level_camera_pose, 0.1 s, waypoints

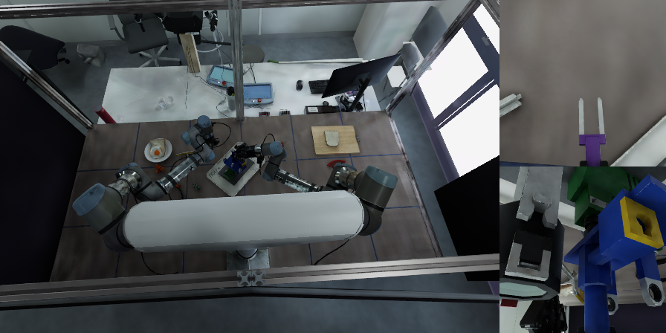R -105 1412 741, -86 50 13, -15 0 -99, 23. L -267 1515 849, 0 100 0, 99 0 16, 13. Camera 1651, 0 91 42, 100 0 0
R474853435414550513485500401023 L433879462500600500599500516013

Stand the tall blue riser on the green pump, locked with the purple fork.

R473854435414549515484501401000 L433879462500600501599500516000
